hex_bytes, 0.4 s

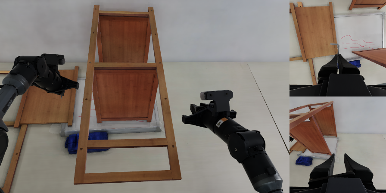R 214 586 406, -24 55 80, 97 10 22, 27. L -249 683 515, 9 96 27, 99 -7 -8, 3. Camera 860, 6 80 60, 100 -8 0

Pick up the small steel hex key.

ACB60B72399781D7C7BD58C396F47372DA5F952FFF
